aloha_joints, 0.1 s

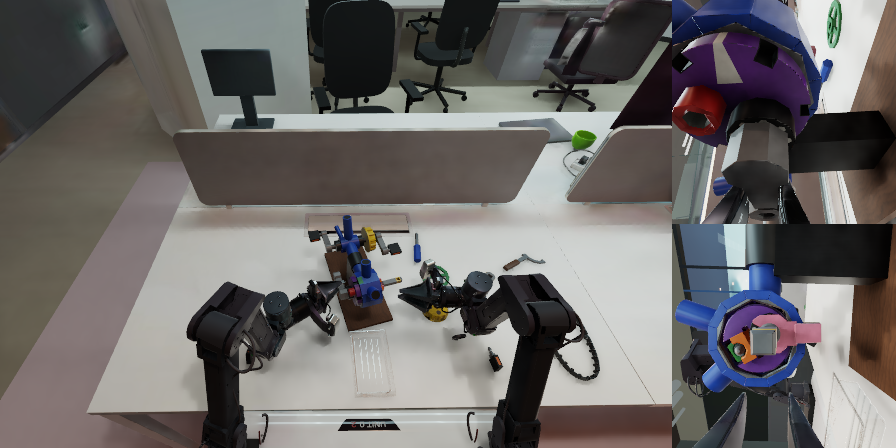R joints 5 115 37 80 -83 89, 323 -112 123, 7 100 1, 2 1 -100, 25. L joints -21 109 26 84 34 94, 352 57 128, 56 -83 -2, 2 4 -100, 17. Camera -120 72 890, 67 0 -74, -1 -100 0
[-0.365, 1.894, 0.461, 1.462, 0.602, 1.638, 0.19, 0.081, 2.000, 0.653, 1.396, -1.445, 1.555, 0.29]

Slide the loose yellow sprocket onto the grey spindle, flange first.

[-0.365, 1.893, 0.451, 1.470, 0.645, 1.640, 0.00, 0.081, 2.000, 0.653, 1.396, -1.445, 1.555, 0.29]
